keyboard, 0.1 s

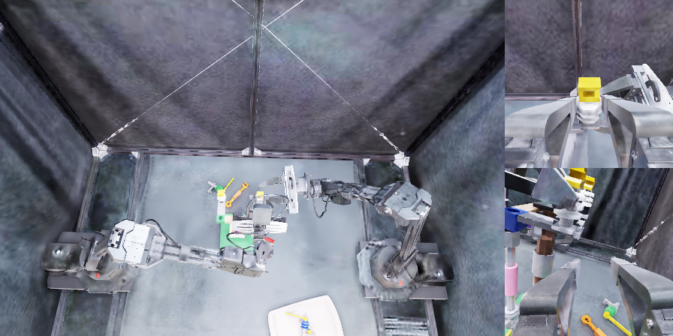R 57 1044 407, -98 -12 -14, -10 -28 95, 30. L 47 989 366, 4 26 96, 100 -2 -4, 24. Camera 1256, 2 90 42, 100 -3 0

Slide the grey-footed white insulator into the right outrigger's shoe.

L> a1 f1 x24
